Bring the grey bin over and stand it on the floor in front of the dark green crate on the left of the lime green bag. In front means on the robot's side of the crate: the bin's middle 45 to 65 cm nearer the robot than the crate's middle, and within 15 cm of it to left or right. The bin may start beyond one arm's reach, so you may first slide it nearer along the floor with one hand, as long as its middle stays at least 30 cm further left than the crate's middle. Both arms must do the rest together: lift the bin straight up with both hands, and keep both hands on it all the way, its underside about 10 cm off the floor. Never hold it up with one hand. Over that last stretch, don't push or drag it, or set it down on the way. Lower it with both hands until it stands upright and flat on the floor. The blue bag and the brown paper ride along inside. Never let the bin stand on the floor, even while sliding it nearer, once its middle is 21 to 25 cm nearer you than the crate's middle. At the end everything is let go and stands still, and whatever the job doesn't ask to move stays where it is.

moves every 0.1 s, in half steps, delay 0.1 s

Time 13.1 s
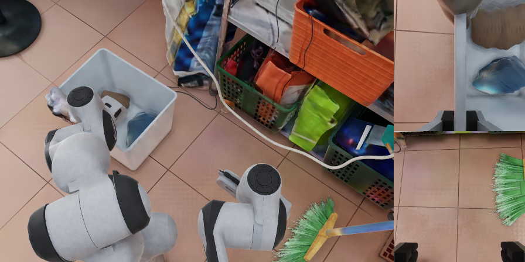C562 R533783348500599515580508441078e532697226 L428810408506600507559491581009e450693310

L507496490
L508496488
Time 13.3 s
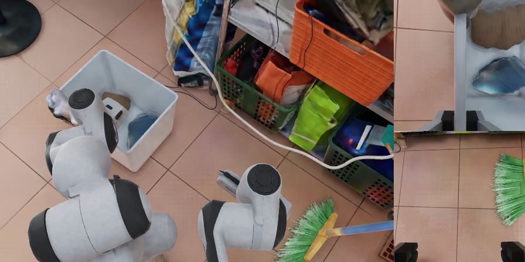C562 R533783348500599515580508441078e532697226 L429810407506600507558491581009e451694308

L511496488
L511496488
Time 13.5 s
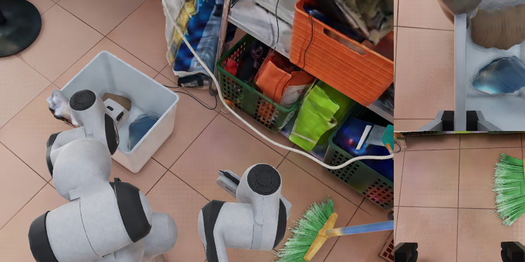C562 R533783348500599515580508441078e532697226 L430810405505600507558491581009e451694307

L510496490
L507496490
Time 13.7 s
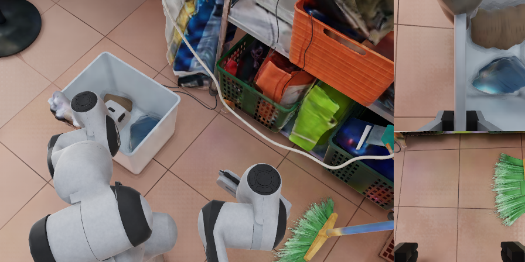C562 R533783348500599515580508441078e532697226 L431810404505600507558491581009e451694305

L503496494
L500496497
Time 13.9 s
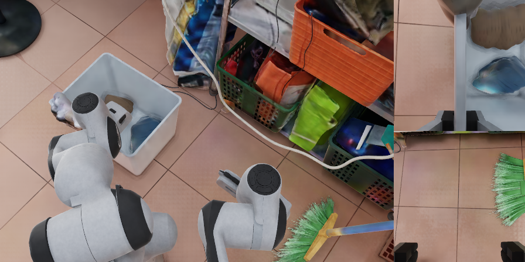C562 R533783348500599515580508441078e532697226 L432810403506600507558491581009e451695304

L499496501
L499496501
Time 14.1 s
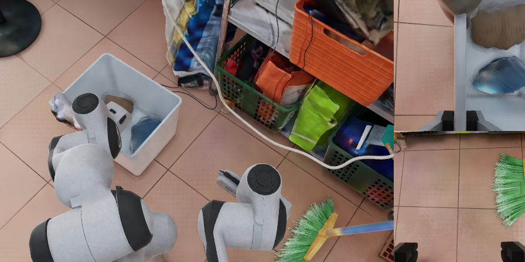C562 R533783348500599515580508441078e532697226 L432810403505600507558491581009e451695304

L499496501
L499496501
L499496501
L499496501
hold
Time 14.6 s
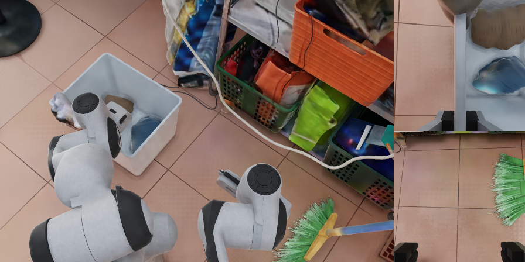C562 R533783348500599515580508441078e532697226 L432810403505600506559492581009e451695304

hold
hold
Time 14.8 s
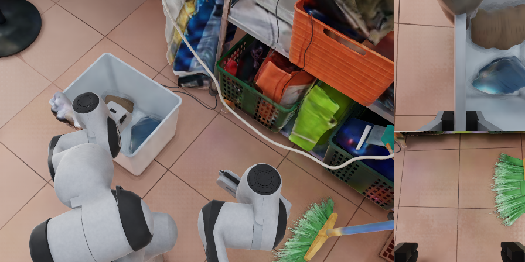C562 R533783348500599515580508441078e532697226 L432809403505600506559492581009e451695304

hold
L500498500500500500540
L500500500500500500540
L500500500500500500536
